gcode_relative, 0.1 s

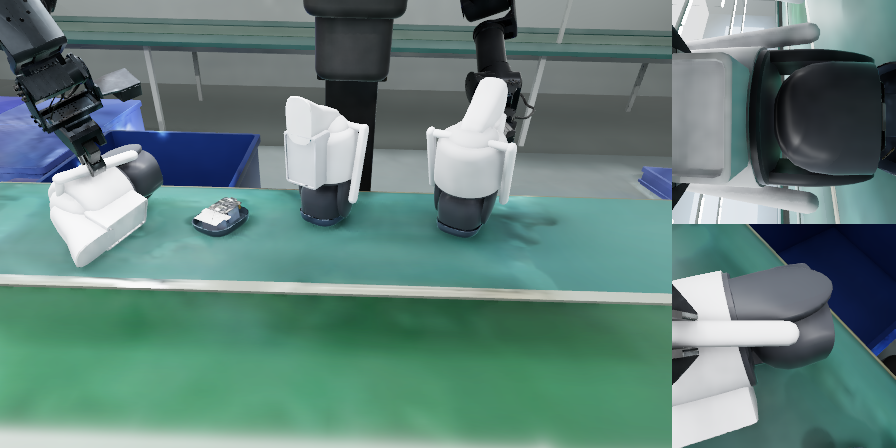R 320 -508 161, -44 -18 -88, 52 75 -41, 20. L 203 277 192, 85 -50 -16, 50 86 -1, 76. Camera 1089 -19 512, -85 -1 -52, -2 100 2

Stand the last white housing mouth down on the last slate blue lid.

T1 G91 G1 X0.0 Y0.0 Z0.0 A0.0 B0.0 C0.0 S0.0
T2 G91 G1 X-3.2 Y2.4 Z-2.1 A-0.5 B-0.9 C0.0 S35.1
